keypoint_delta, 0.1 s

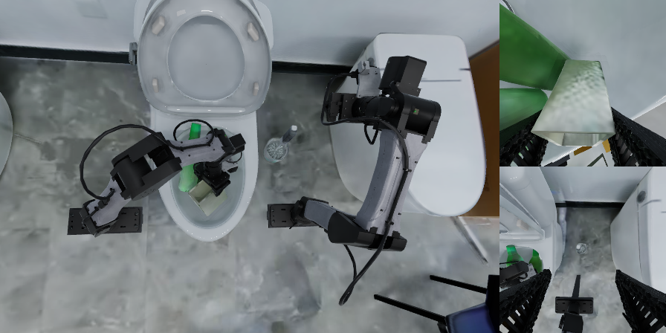R 345 609 281, -2 90 43, 100 0 3, 94. L 14 942 102, -1 87 -49, 68 -36 -64, 67. Camera 1309, 15 97 19, 99 -16 0

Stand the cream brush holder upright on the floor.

R500500500 L472429504487509523535481461
